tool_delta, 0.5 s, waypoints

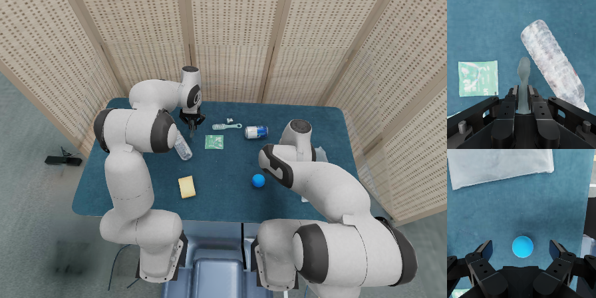R 270 985 465, 0 100 0, -6 0 -100, 85. L -132 1041 720, -4 98 -20, -100 -3 3, 13. Camera 1159, 2 87 49, 100 -2 0

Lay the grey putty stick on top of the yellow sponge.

R500500500500500500499 L711507536504500500487
